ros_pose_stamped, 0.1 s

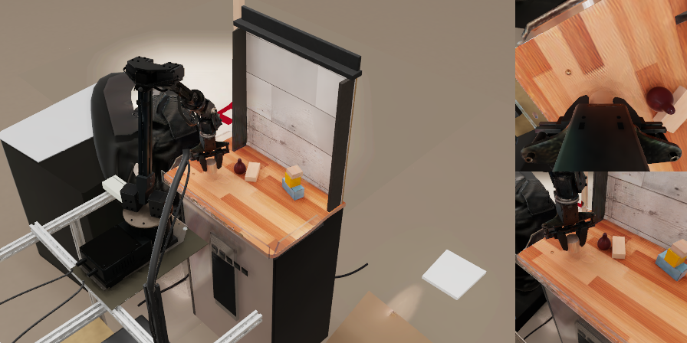R 259 98 44, 2 1 -100, 89 -45 2, 29. Camera -494 -809 975, 55 54 -63, 70 -71 0
pose: {position: {x: 0.2589, y: 0.0977, z: 0.0438}, orientation: {x: 0.851, y: 0.525, z: 0.012, w: 0.002}}
gripper: {position: 0.0289}

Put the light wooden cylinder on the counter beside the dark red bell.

pose: {position: {x: 0.2658, y: 0.0641, z: 0.0468}, orientation: {x: 0.895, y: 0.445, z: 0.015, w: 0.002}}
gripper: {position: 0.0178}
